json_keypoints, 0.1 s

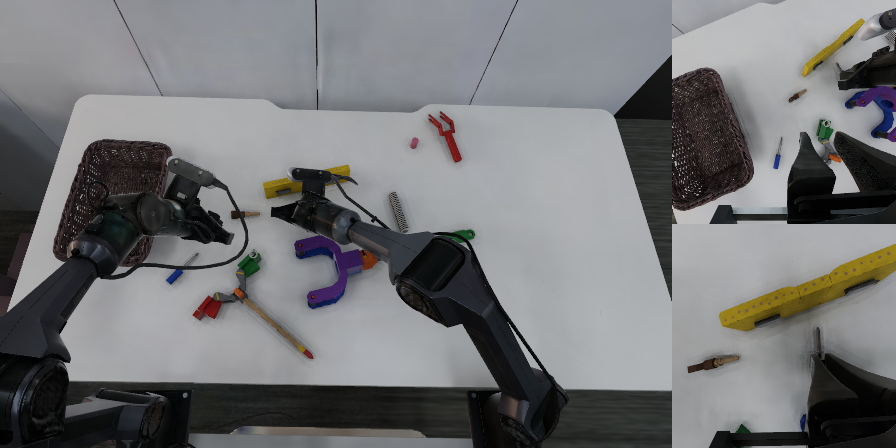R 408 45 25, 41 5 -91, -5 -100 -8, 11. L 326 230 172, 38 -18 -91, -42 -91 0, 37. Camera -9 15 903, 41 -3 -91, -1 -100 3
{"right": {"points": [359.8, 38.4, 134.3, 409.2, 60.1, 26.0, 407.6, 29.2, 23.5]}, "left": {"points": [280.3, 252.0, 280.3, 314.0, 204.6, 171.6, 338.1, 256.1, 171.5]}}

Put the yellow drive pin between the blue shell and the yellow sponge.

{"right": {"points": [359.7, 34.1, 129.5, 407.0, 49.9, 19.9, 405.9, 30.0, 18.4]}, "left": {"points": [280.3, 251.9, 280.2, 314.2, 204.8, 171.5, 338.1, 255.8, 171.5]}}
